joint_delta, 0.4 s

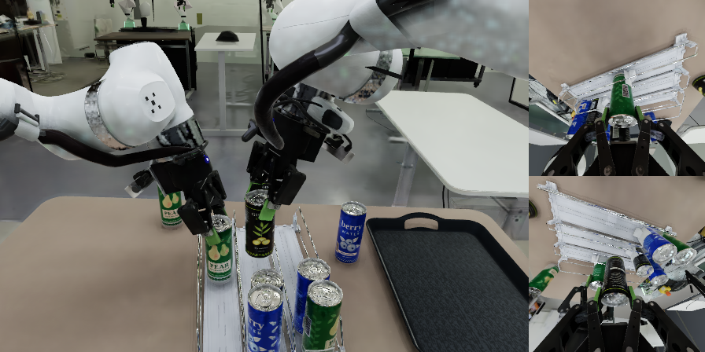R joints 19 7 15 -104 21 112 93, 456 0 206, -17 33 -93, -90 -44 1, 53. L joints -22 3 -6 -120 -25 127 -93, 479 72 132, -6 -37 -93, 99 -16 0, 53. Camera -85 -15 554, 88 1 -47, 2 -100 2

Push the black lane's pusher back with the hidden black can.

R522461519453511526532459 L505524505532505489505460
